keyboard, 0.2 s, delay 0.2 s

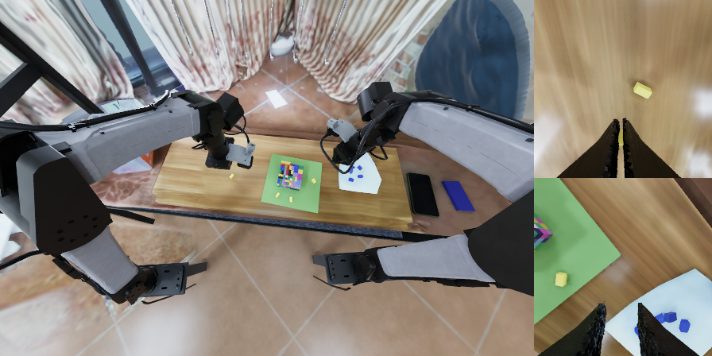R 243 470 279, -12 98 14, 78 1 62, 28. L -130 500 268, 0 100 3, -13 3 -99, 6. Camera 555, 1 92 40, 100 -2 0

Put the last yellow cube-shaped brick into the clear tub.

R> a24 r2 s2 q1 z11 L> a25 r5 w9 i1 q5 l1 x6
